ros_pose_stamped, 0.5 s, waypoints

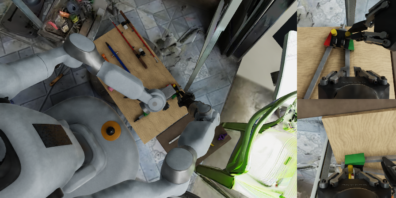R 583 -27 198, 8 67 -74, -99 12 0, 12. L 499 -30 187, 28 1 -96, 0 -100 -1, 19. Camera 279 -181 1424, 13 17 -98, 81 -58 0
right_pose: {position: {x: 0.5831, y: -0.0274, z: 0.1980}, orientation: {x: -0.619, y: 0.698, z: 0.239, w: 0.270}}
right_gripper: {position: 0.0124}
left_pose: {position: {x: 0.4989, y: -0.0296, z: 0.1866}, orientation: {x: -0.990, y: 0.001, z: -0.139, w: 0.005}}
left_gripper: {position: 0.0193}

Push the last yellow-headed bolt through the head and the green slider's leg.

right_pose: {position: {x: 0.5816, y: -0.0275, z: 0.1948}, orientation: {x: -0.619, y: 0.699, z: 0.239, w: 0.267}}
right_gripper: {position: 0.0000}
left_pose: {position: {x: 0.4922, y: -0.0495, z: 0.1797}, orientation: {x: -0.990, y: -0.048, z: -0.132, w: 0.013}}
